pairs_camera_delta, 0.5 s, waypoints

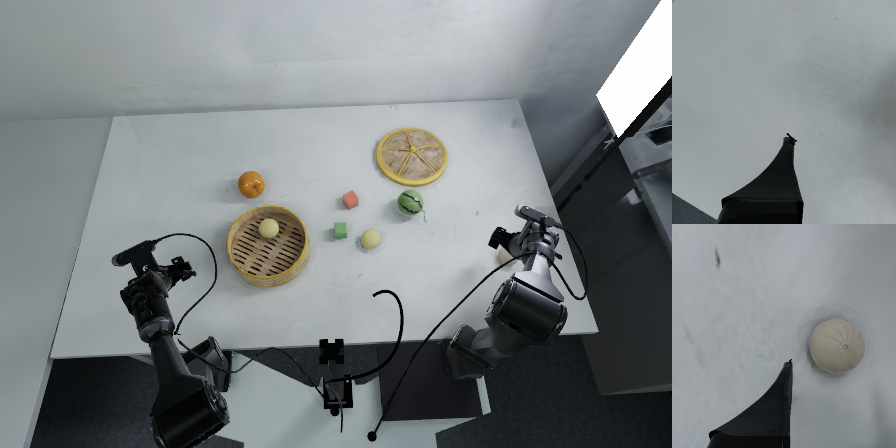R 460 69 1051, 19 18 96, 85 46 -26, 85. L -406 121 961, -25 -1 97, 87 -45 22, 75. Camera 1053, -1 -46 -89

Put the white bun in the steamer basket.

R: position x=+11 y=+19 z=+64 rotation rx=+0.0 ry=+0.0 rz=+0.1 grip=-1 | L: position x=+0 y=+0 z=+0 rotation rx=+0.0 ry=+0.0 rz=+0.2 grip=+1
